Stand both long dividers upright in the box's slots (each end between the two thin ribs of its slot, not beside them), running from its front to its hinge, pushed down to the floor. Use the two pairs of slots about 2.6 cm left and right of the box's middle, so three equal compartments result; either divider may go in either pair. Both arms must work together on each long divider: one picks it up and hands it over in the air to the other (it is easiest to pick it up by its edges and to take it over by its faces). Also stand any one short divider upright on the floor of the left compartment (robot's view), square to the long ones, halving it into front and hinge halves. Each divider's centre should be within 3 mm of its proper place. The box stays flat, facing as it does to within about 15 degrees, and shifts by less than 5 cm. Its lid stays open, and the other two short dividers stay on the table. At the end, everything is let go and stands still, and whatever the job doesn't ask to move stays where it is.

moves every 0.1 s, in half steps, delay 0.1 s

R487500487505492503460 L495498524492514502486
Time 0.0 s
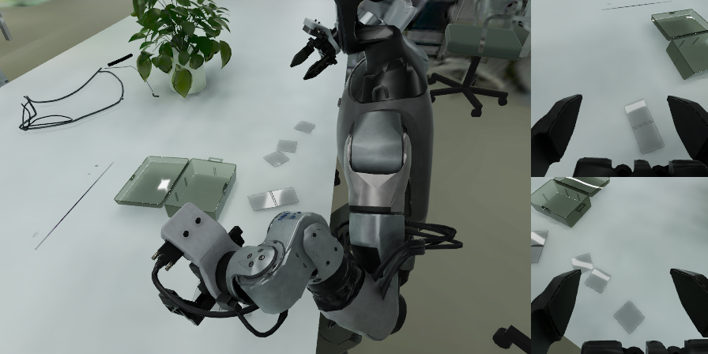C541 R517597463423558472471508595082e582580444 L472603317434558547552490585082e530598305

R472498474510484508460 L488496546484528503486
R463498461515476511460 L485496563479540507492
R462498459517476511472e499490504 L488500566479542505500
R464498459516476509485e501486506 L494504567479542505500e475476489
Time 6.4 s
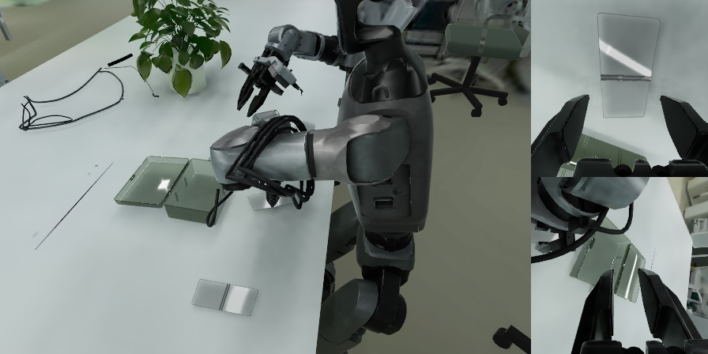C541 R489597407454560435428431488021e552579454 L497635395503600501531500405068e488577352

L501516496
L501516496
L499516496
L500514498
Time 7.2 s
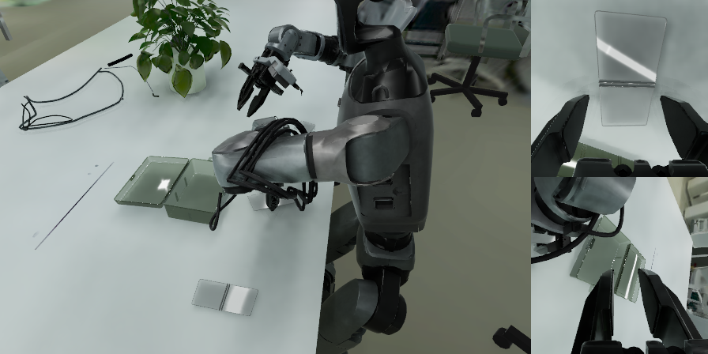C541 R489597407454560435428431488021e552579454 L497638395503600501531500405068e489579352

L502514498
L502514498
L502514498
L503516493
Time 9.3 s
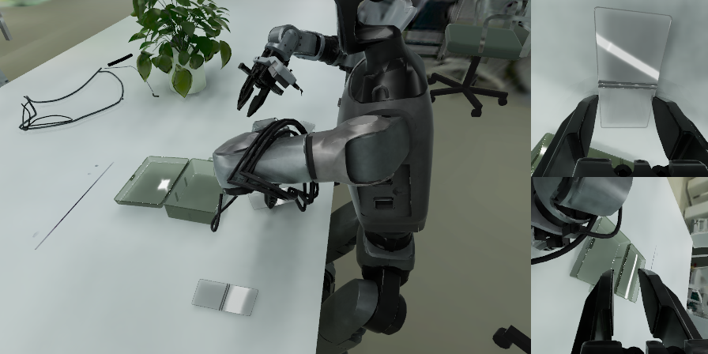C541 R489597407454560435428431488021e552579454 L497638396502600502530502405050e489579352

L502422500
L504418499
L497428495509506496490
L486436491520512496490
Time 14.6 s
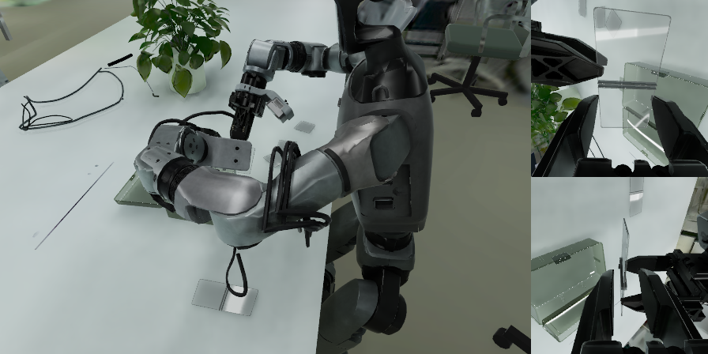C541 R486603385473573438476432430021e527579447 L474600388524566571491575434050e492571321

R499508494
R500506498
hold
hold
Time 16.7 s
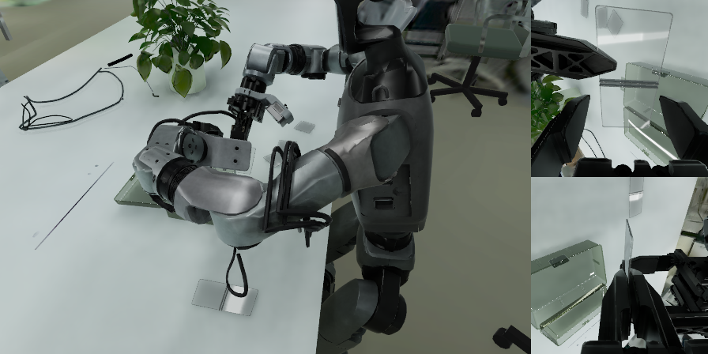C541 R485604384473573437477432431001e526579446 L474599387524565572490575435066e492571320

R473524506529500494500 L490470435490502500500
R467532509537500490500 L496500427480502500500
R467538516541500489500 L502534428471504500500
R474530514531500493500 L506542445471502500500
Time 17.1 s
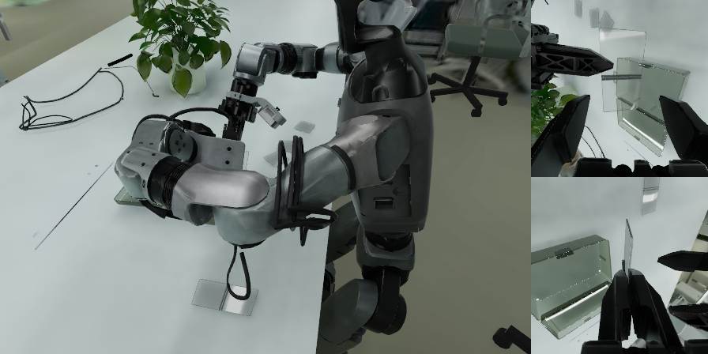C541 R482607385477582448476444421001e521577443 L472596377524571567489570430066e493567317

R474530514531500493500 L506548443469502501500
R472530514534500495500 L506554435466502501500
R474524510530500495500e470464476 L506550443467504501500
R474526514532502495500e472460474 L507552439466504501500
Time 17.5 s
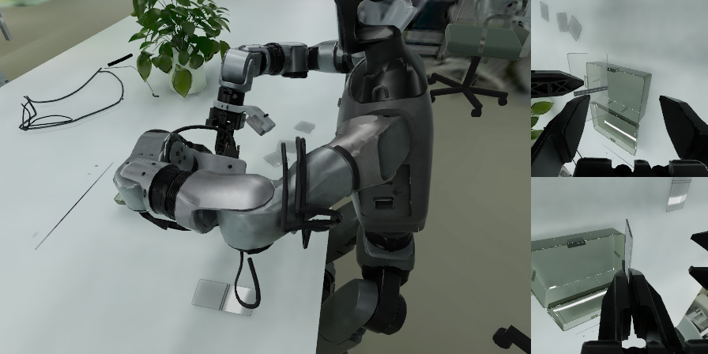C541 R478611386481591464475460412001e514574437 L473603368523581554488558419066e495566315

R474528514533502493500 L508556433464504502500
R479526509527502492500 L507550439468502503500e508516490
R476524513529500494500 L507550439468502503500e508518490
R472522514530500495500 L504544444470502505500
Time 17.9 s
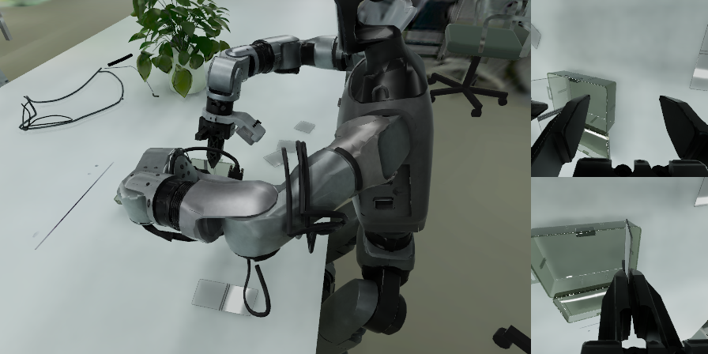C541 R474615388484597480474476406001e509569432 L474612358524589538486542410066e496567314

R472520514530500497500e478468456 L500540445470502505500
R479512517520502500500e486468474 L500530461478502503500
R487514515516502498500 L500526465482502502500
R492518508512502497500 L502526465482502502500
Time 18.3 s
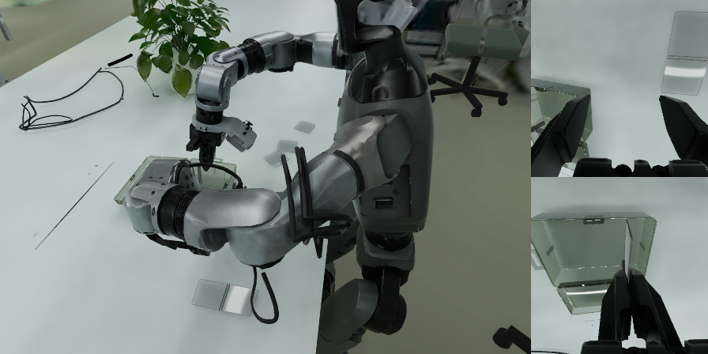C541 R471617390486599493475490404001e506565425 L475617352522594526484530406066e497569313

R487514507512500499500 L504526464482502500500
R485510507510500500500 L501522469484502502500
R486508509511500502500 L502520473486500501500
R488506509511502502500e495482485 L503518475488500501500
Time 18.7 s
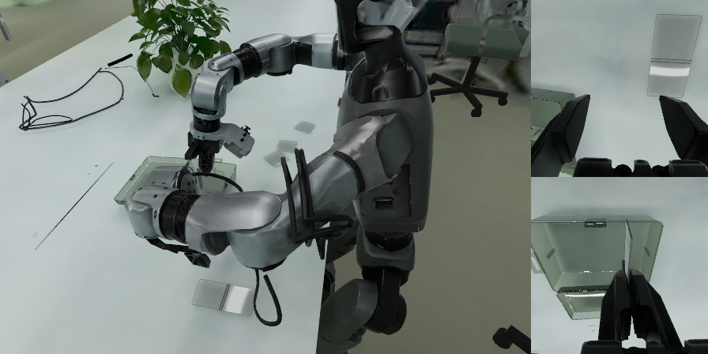C541 R470620390489599497475495403001e505565422 L475621348522596519483523404066e497570312

R488504509509500504500e495480487 L502514479490500500500
R492504508508500500500 L502512479490500500500
R493508508506502501500 L503514479490500500500
R491504506506502501500 L503516477488500501500
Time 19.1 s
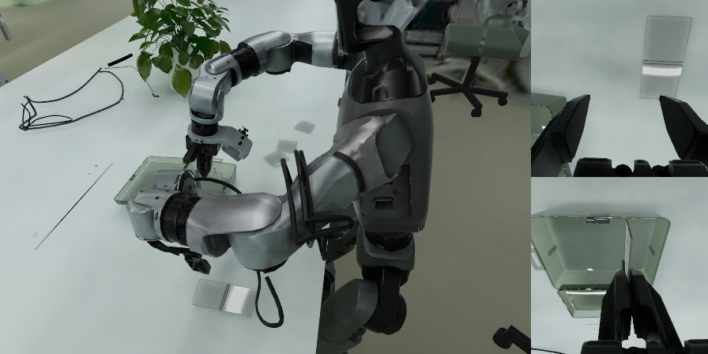C541 R469621391489599501476498403001e504563420 L475622346521597515483519403066e497570312

R491500506507502503500 L502512481490500500500
R491498506 L501506485494500499500
R491496506 L501506487
R493496506 L502506489
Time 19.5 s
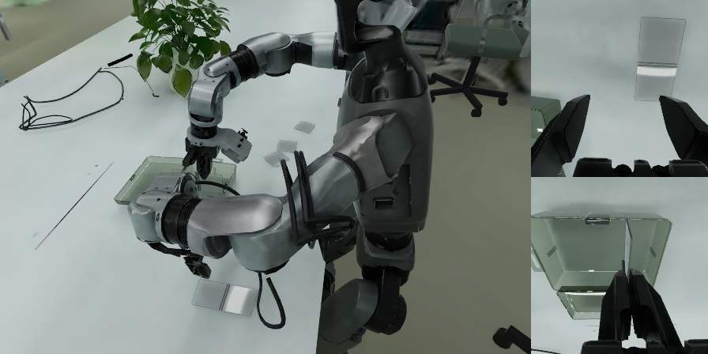C541 R469622390489599502475499403001e504564419 L475624345521597513483517403066e498570312

R493496506 L502506491
R495496505 L502506491
R495498505 L502504491
R497498503 L503504493
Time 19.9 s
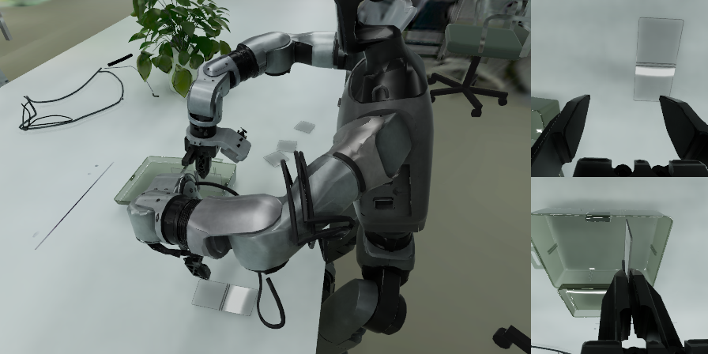C541 R468622391489599503475500403001e504563418 L475624345521597512483516403066e498570312

L503502495
hold
hold
hold
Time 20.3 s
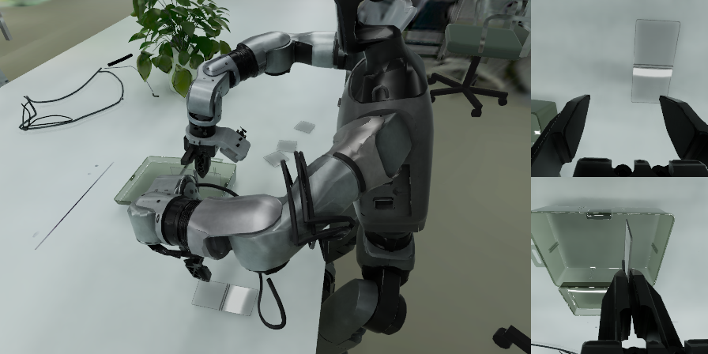C541 R468621391488599504475501403001e504563418 L475624344522597511483515403066e498570312

hold
R498504502
R498506502
R497506503
R498508502
R498508502
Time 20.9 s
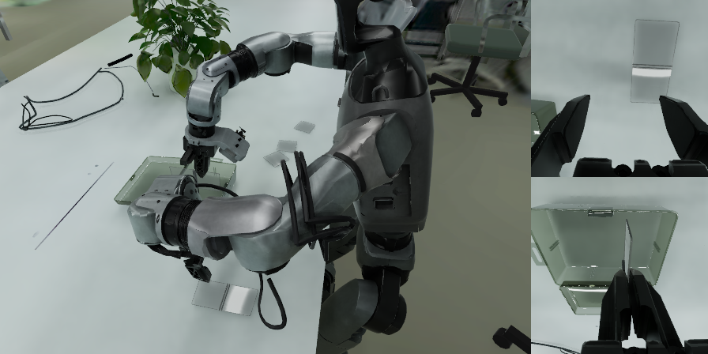C541 R467622392488599505475501403001e504563418 L475624344522597511483515403066e498570312

R500510502
R502512502
R502512502
R502514500
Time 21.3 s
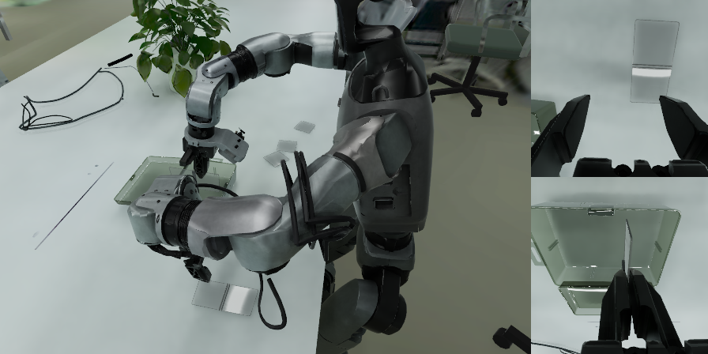C541 R467623392487599505475501403001e504564418 L475624344522597511483515403066e498570312

R502516500
R502518502
R502518502
R502516502
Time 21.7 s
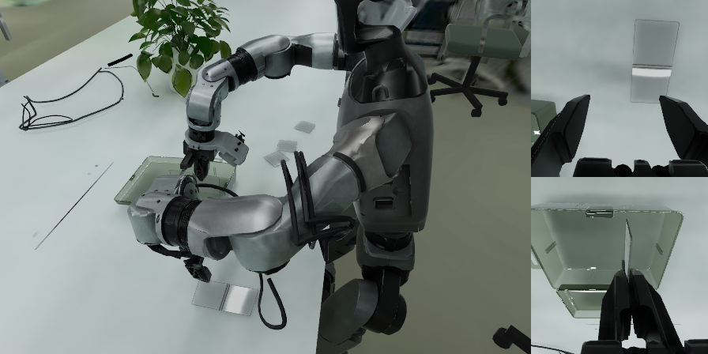C541 R467624392487599505475501403001e504565417 L475624344522597511483515403066e498570312

R502516500
R502516500
R504514501
R504512501
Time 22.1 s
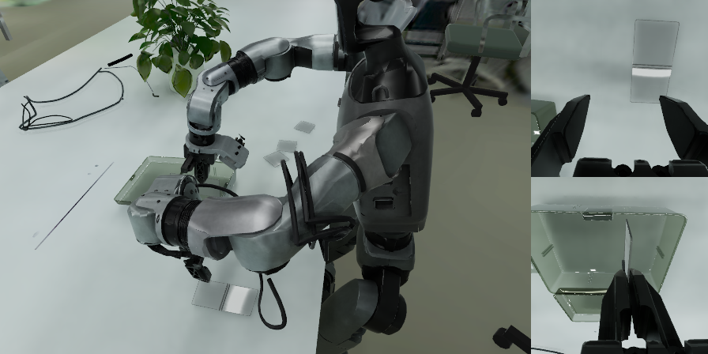C541 R467626392488599505475501403001e504566417 L475624344522597511483515403066e498570312

R504512501
R502510502
R502508500
R502506500
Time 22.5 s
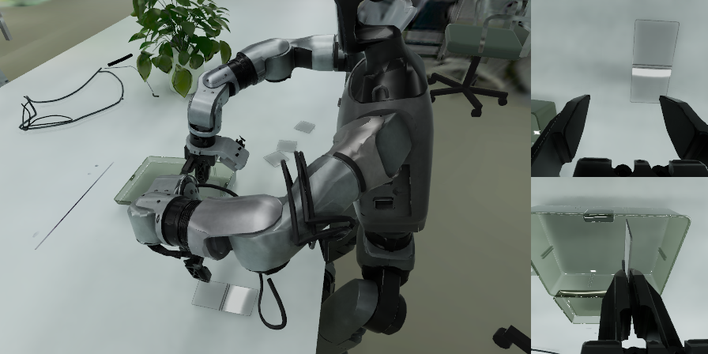C541 R467627392487599505475501403001e504566417 L475624344522597511483515403066e498570312

R502506502
R504506501
R504506501
R502504502
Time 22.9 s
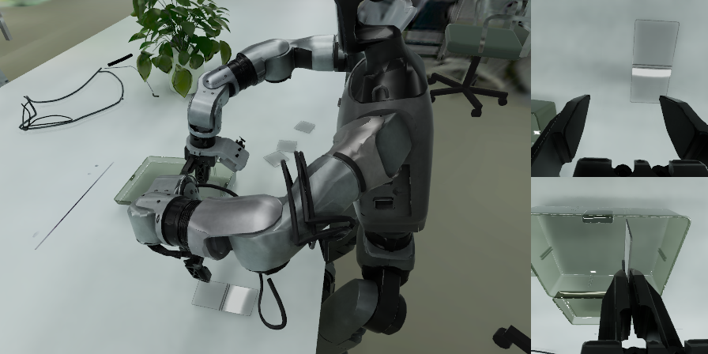C541 R467628392488599504475501403001e504566417 L475624344522597511483515403066e498570312

hold
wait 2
R500502498
R500502498498500500500
R500502498
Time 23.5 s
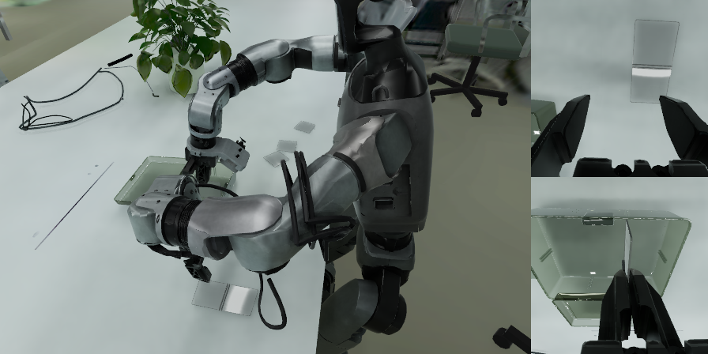C541 R467628392488599504475501403001e504567417 L475624344522597511483515403066e498570312

R500504498
hold
hold
hold
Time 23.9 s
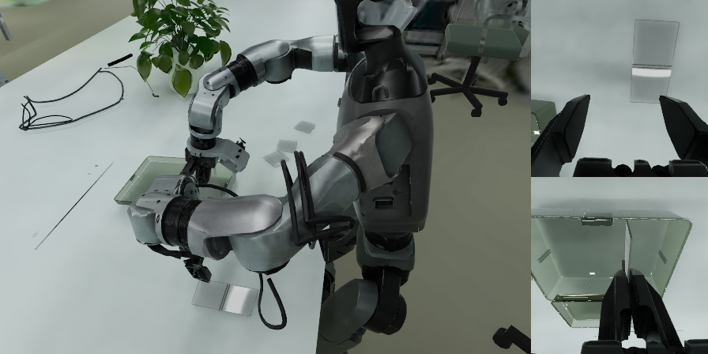C541 R467629392488599503475500403001e504567417 L475624344522597511483515403066e498570312

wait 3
R500502500
R500504500
R500506500
R500506500
R500506500
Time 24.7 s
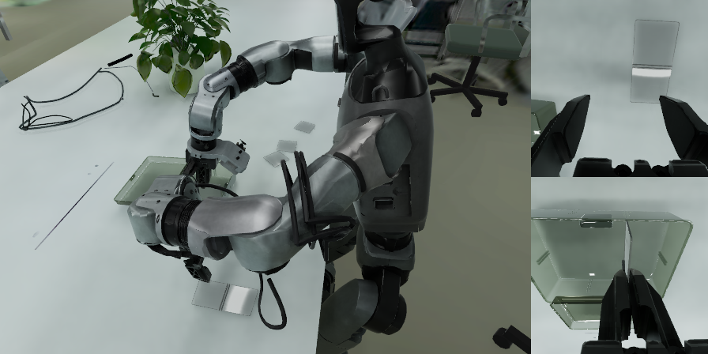C541 R467630392488599503475500403001e504567417 L475624344522597511483515403066e498570312

R500506500
R500508500
R500510500
R498512500
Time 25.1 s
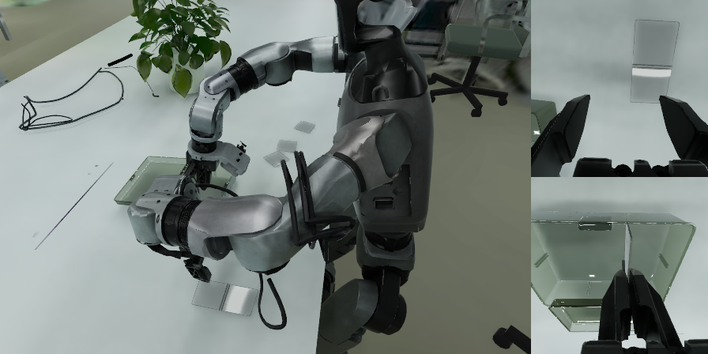C541 R468631391488599503475500403001e504568417 L475624344522597511483515403066e498570312

R498514500
R498510502
R500510502
R500512502
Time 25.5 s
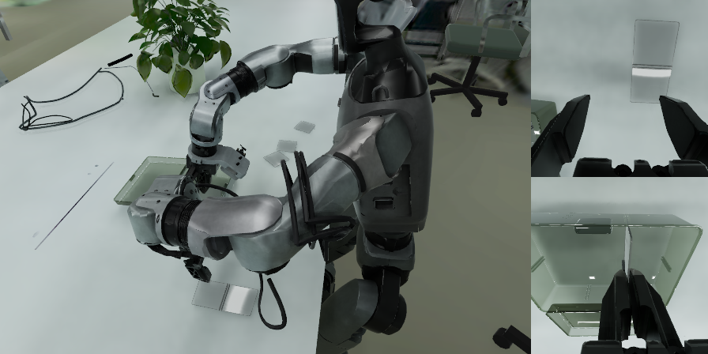C541 R467633391488599503475500403001e504569416 L475624344522597511483515403066e498570312

R500508502
R500506502
R500506500
R500508502
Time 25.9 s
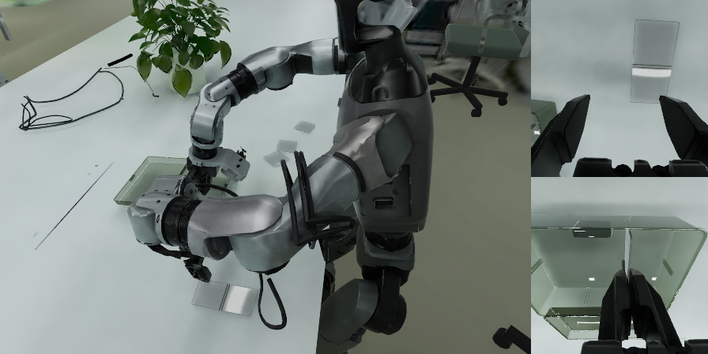C541 R467634391488599503475500403001e504570416 L475624344522597511483515403066e498570312

R500508502
R502506502
R502506502
R500500500
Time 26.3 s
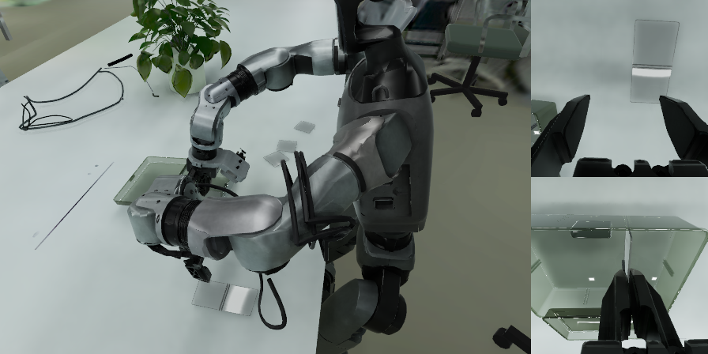C541 R467635391487599503475500403001e504570415 L475624344522597511483515403066e498570312

hold
hold
hold
hold
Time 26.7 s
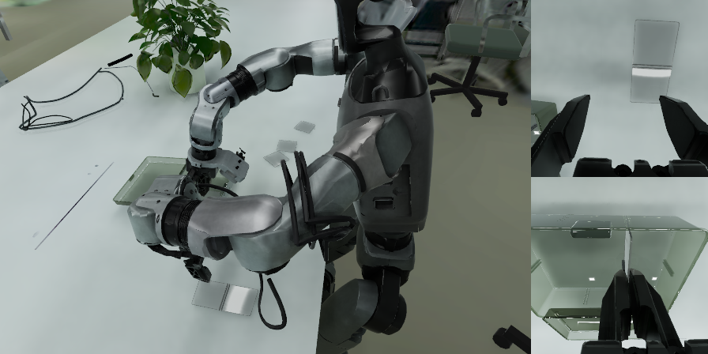C541 R467635391487599503475500403001e504570415 L475624344522597511483515403066e498570312

R500498500500500500520 L499504496498500500500
R500496502500500500520 L500508490494500501500
R500482500500500500513 L499510486492502502500
R500470498 L498510484490502502500
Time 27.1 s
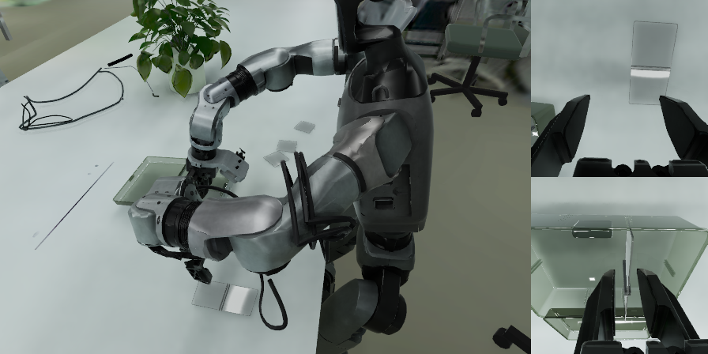C541 R467635392488599504475501403019e504569415 L476625343522597510483514402066e498571312

R505444497494498501500 L498508484492502502500
R512426499490498502500 L499508486492500502500
R514426497490498502500 L497506488492500502500
R529432494484490503500 L497506488494500501500
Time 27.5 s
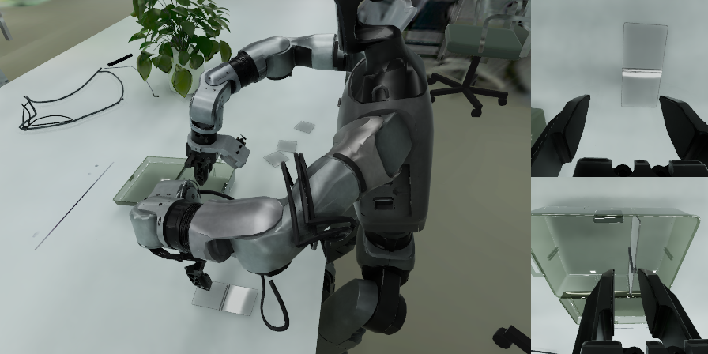C541 R468626394487599503475499403020e505565421 L476626341521597506483510402066e498571312

R541434501477488505500 L499506488494502501500
R551430507473486508500 L499508488494502501500
R557432498471482506500 L499506488492502502500
R557432498471482506500 L497506488494500501500
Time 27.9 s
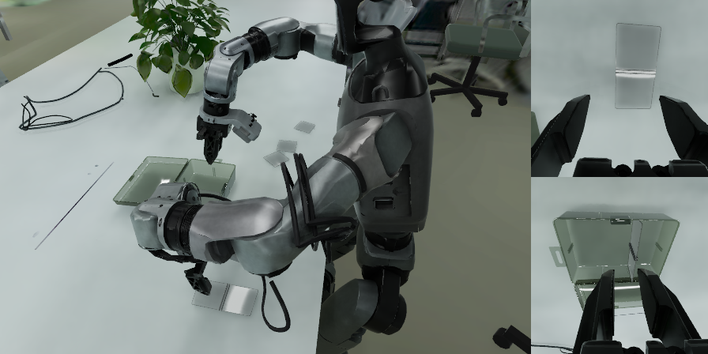C541 R473615397483598492479488403020e510560433 L476627339521598503483507402066e498571312

R553436499471482506500 L497506488494500501500
R538454494479486505500 L500506490
R531460493482488504500 L500504492
R528464496484490503500 L498504492496502501500
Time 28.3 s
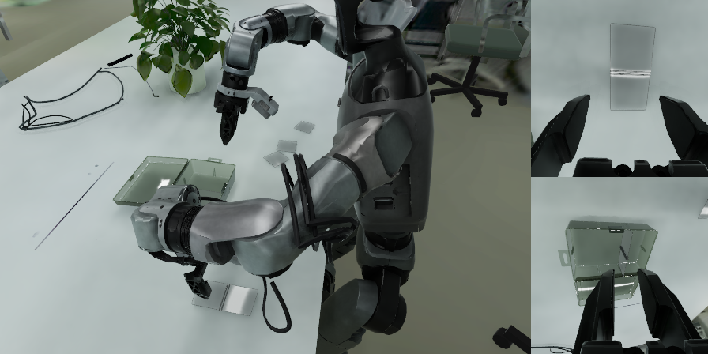C541 R481606399481596478487475404020e518556443 L476628338521598501483504402066e498571311

R527464500484492503500 L496502493
R524470497486492503500 L497502495
R518474498488494503500 L499502496496502501500
R516478497488494503500 L499502496
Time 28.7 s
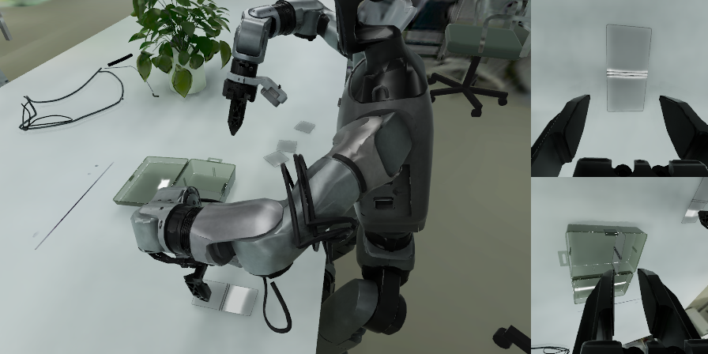C541 R484601400481594471491469405020e522555446 L476629337521598500483503402066e498571311

R514482497490496502500
R512482497492496502500 L499502496
R509484496492496502500 L499502496
R510484498492496502500 L499504496
